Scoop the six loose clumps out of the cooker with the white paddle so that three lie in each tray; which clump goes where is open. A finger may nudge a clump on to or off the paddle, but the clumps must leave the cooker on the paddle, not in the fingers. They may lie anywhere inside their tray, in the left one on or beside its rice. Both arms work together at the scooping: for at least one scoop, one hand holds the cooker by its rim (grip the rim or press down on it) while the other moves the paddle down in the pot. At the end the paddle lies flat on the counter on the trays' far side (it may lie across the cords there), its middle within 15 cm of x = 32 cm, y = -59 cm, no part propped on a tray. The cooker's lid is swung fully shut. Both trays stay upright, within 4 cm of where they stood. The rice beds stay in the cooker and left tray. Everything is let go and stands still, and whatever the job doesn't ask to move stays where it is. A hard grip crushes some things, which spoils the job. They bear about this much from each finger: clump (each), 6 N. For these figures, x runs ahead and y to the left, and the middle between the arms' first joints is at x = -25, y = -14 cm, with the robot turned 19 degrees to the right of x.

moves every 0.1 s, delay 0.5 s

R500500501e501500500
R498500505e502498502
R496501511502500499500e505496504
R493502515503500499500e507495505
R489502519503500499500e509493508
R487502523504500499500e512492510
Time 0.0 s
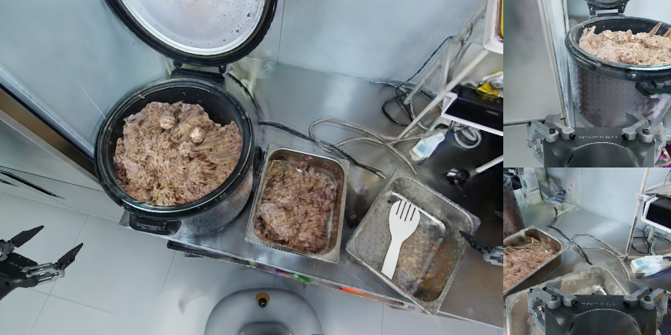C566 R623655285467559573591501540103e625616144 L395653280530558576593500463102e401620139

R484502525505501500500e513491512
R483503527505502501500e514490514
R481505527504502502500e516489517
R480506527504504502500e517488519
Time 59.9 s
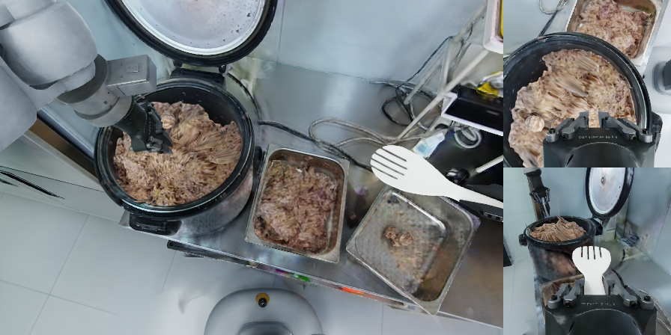C566 R587612286428546552558500581031e641605162 L455630317520597510510508401016e413529229

L452523501504512501500e472516493
L442533495503515501500e465522490
L445537488502517501500e465524489
L457535485501515500500e471522490
L475524487500509500500e481515493
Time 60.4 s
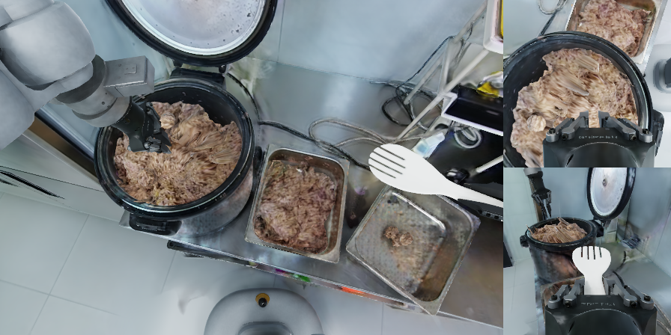C566 R587612286428546552558500581031e641606163 L447633318519597512501512401016e407532228

L492510494500503500500e492507497
L500502499
hold
hold
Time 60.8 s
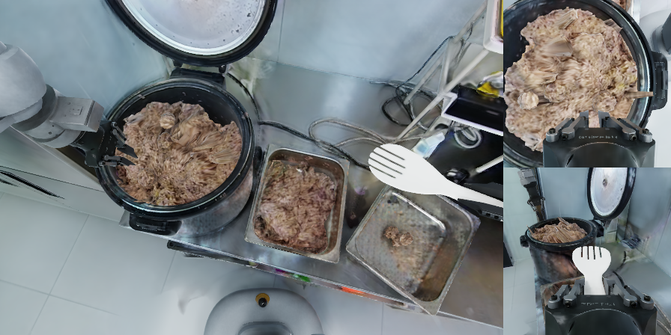C566 R586612286428546552558500581031e641606163 L428645315520597511479515403016e398538225

hold
R498499502e502500503
R491496507501498501490e506501510
R480491514503495503490e511502520
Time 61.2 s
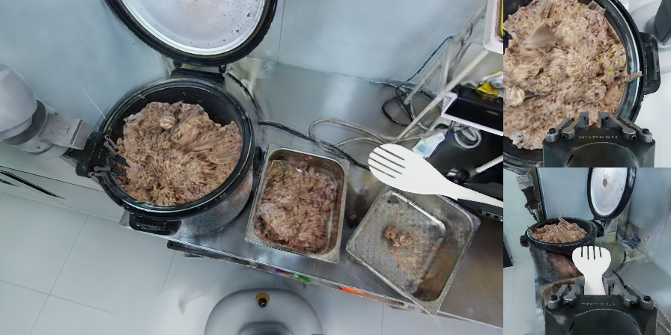C566 R586612286428546552558500581031e642606164 L426648313520597510477515404016e395541223

R470488521504494505490e515503530
R461485525504493506490e517502540
R452482526503491507490e519499549
R442480526503489507490e518496558
R435480525502489506490e515491566
R428480522501488505490e510486571
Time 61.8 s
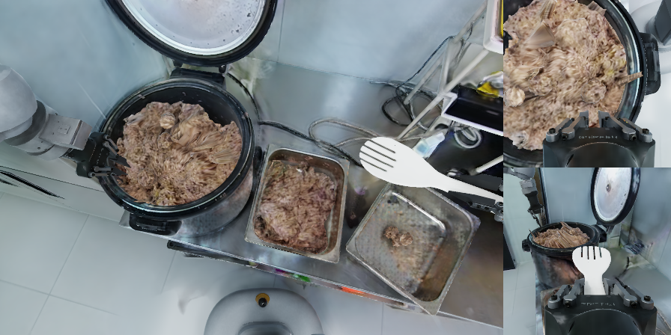C566 R577608293423540549554499584031e646606175 L426648313520597510477515404016e394541223

R422483517500488503490e504479574
R419488512498489501490e497473574
R417494506497490499490e489467573
R418502501497492496490e482461570
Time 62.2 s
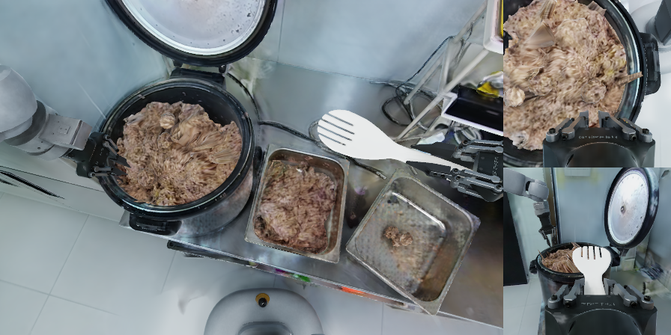C566 R552599304413530539541501591031e651603198 L426648313520597510477515404016e394541223

R421511496496493493490e474456565
R425519491496494490490e467453559
R433526490497496488490e461452551
R443531490498497487490e458452542
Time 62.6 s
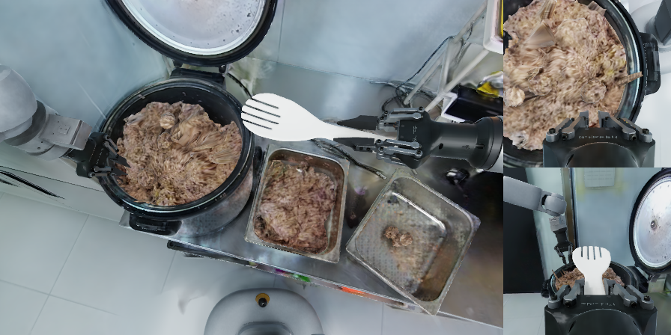C566 R522595308408529526529505596031e649594224 L426648313520597510477515404016e394541223

R454536491498499486490e456454533
R464537493499501486490e456458526
R472536495501501487490e459464519
R481532497501502488490e463469514
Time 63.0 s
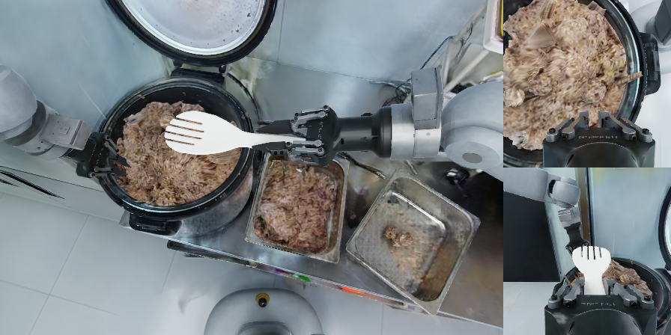C566 R492602305411542518523507597031e637576247 L426648313520597510477515404016e394541223

R488527499501502490490e469475509
R493519500502501493490e477482505
R496511501501501496490e486490503
R498504501e494496501
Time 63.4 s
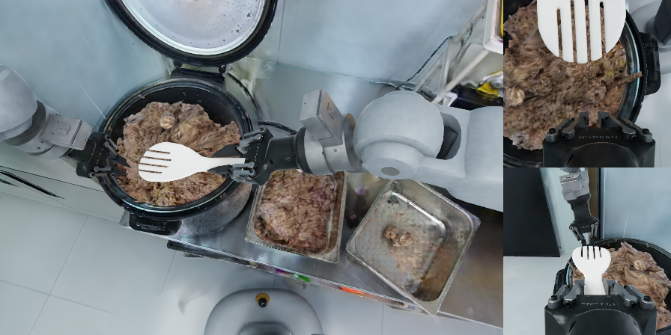C566 R476618302421559518524503597031e620559259 L426648313520597510477515404016e394541223

hold
R500498502
R500498501
R500498501
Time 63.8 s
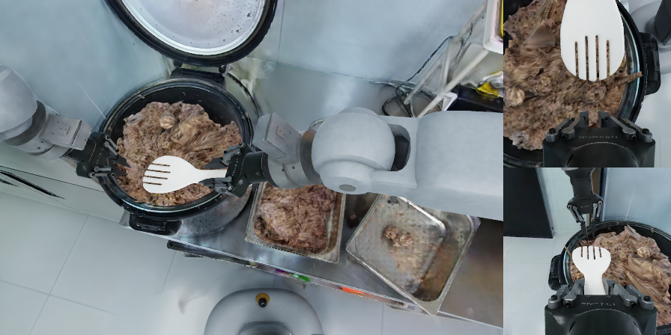C566 R472626301429567520526499596031e610551262 L426648313520597510477515404016e394541223

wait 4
R500501500 L500501500
R501504500 L500503500
R501506500500500499490e494490496 L500503499
R502507499e491487494 L500504499
R502506499 L500504500
R502507499499500498490 L500504500
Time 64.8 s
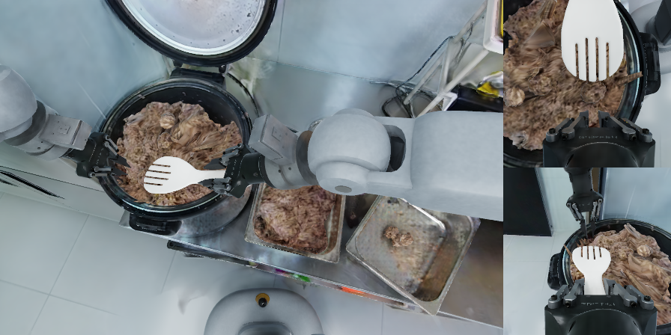C566 R472626302429567520527499596031e608549262 L426648313520597511477515404016e394541223

R501507498 L500503499
R500506498 L500504499
R500506499e492490496 L500504500
R500508499e490489496 L499504500
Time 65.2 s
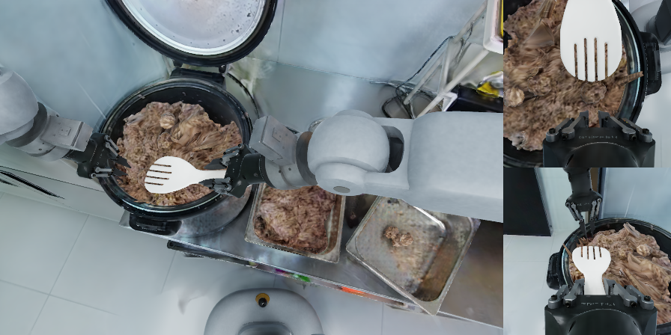C566 R473628302429568521527499596031e607548261 L426649313520597511477515404016e394541223

R502508499500499498490 L499504500
R501507498 L500505500
R500506499 L500505499
R500507499500500498490 L500504499
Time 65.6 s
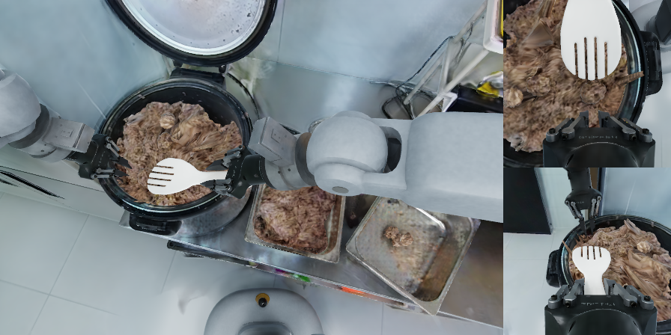C566 R473629302430568520527500596031e606547261 L426650313520597511477515404016e394541224

R500508499e491494500 L499504500
R500507499e491493499 L499505500
R500506500499500498490 L499505499
R500506499 L500505499
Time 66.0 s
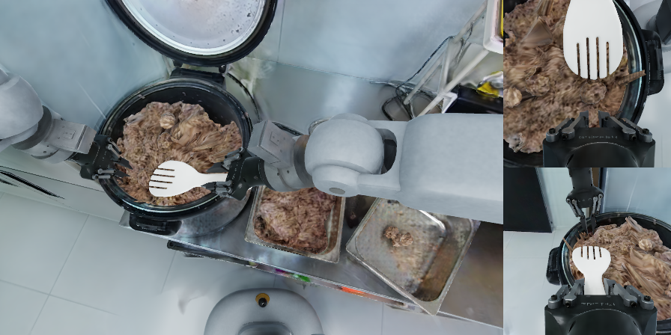C566 R473631302430569520526499596031e604544260 L426651313520597511477515404016e394542224

R499506500 L500505499
R498506500 L501505499
R498507500 L501505499
R498507501 L501505499
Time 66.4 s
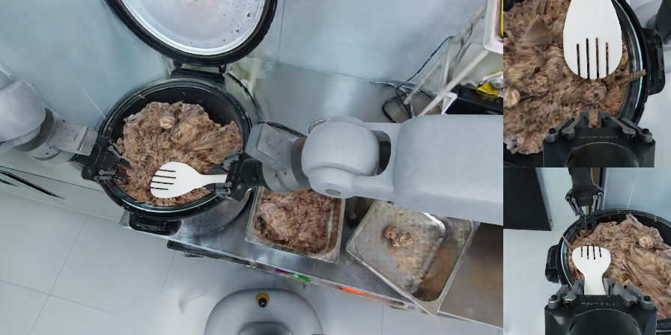C566 R473634301432571519527499596031e602543260 L426653313520597511477516404016e394542225

R498505501 L501503500
R499503500 L502502499
R500502500 L504501499
R500502500 L505500499
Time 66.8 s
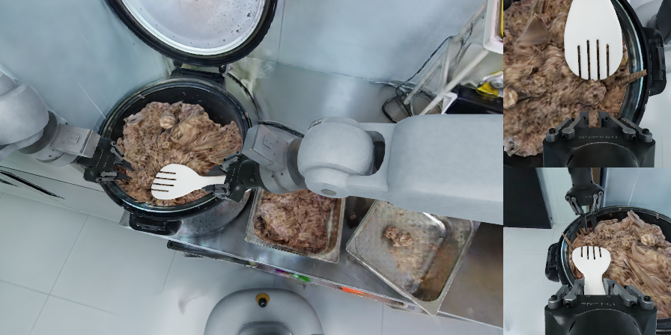C566 R472635301432571519526499596031e600543261 L426654313520597511477515404016e394542225

R500502500 L505500500
R500502500 L505500499
Re497496498 L505500499
Re497496498 L506499499
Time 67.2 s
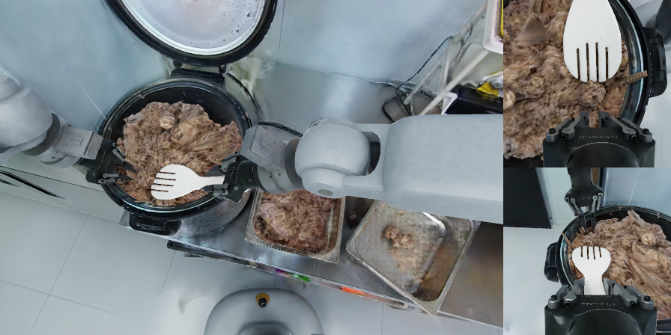C566 R472636302432571519526499596031e600543261 L427655312520597510477515404016e394542226

L505499500
L505499499
L505499499
L506498499
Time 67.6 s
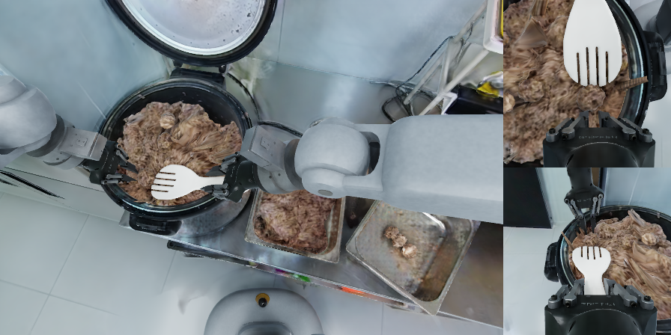C566 R472636302432571519527499596031e600543261 L429655312520597510477515404016e394542226

L506498499
L506498499
L506498499
L507497499
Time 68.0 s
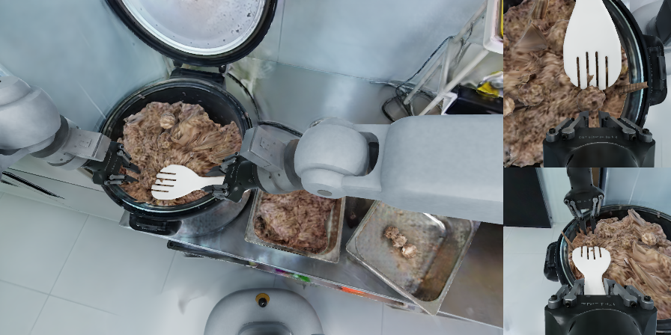C566 R472637302432571519526499596031e599542261 L430655312520597510477515404016e395542226

L506498499
L506498499
L506498498
L506497499
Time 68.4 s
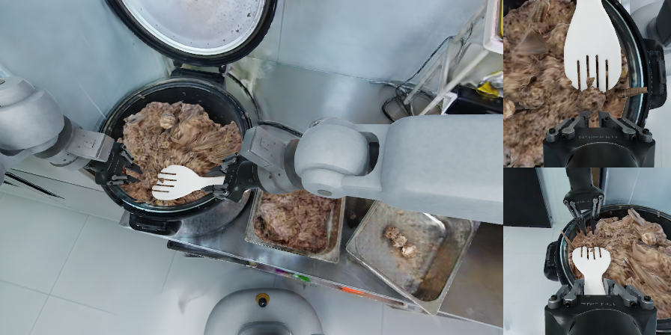C566 R472637302433571519526499596031e599542261 L432655311520597511477515404016e395541226

L505498499
L505498499
L506498499
L506498499
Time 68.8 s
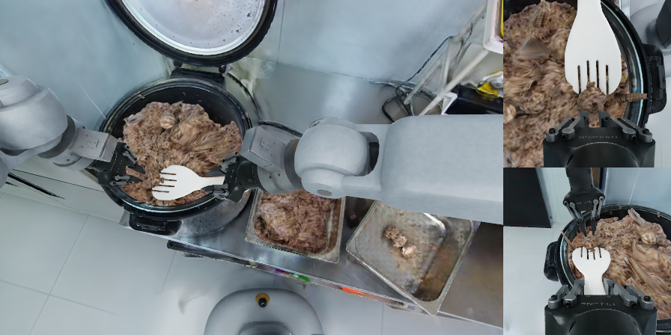C566 R472637302432571519526499596031e599542261 L434654311520597510477515404016e396541226

L506498499
L506498499
L505498499
L505498499
